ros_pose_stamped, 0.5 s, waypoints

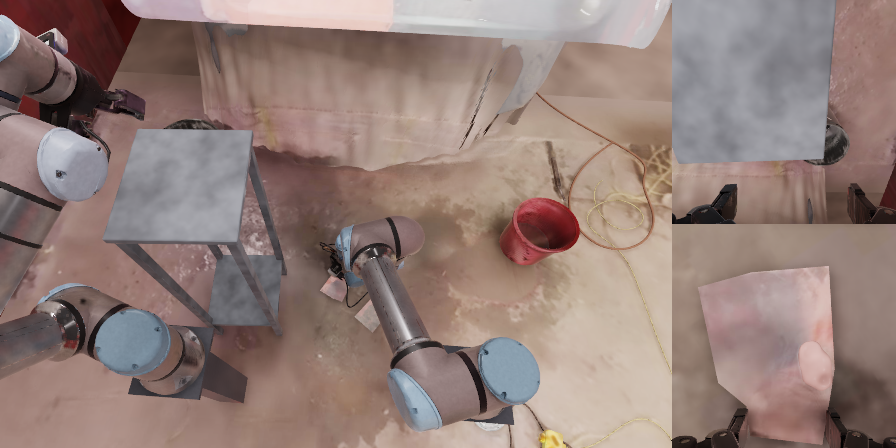R 498 -38 25, 0 0 -100, 57 82 0, 64. L 378 410 1074, 46 2 -89, -1 100 1, 88. Camera -134 -39 1645, 47 3 -88, 7 -100 1
right_pose: {position: {x: 0.4982, y: -0.0380, z: 0.0246}, orientation: {x: 0.296, y: 0.955, z: -0.002, w: 0.001}}
right_gripper: {position: 0.0635}
left_pose: {position: {x: 0.3785, y: 0.4096, z: 1.0736}, orientation: {x: -0.005, y: 0.971, z: 0.008, w: 0.237}}
left_gripper: {position: 0.0876}

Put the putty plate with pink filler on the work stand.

right_pose: {position: {x: 0.4937, y: -0.0371, z: 0.1070}, orientation: {x: 0.305, y: 0.952, z: -0.001, w: 0.001}}
right_gripper: {position: 0.0527}
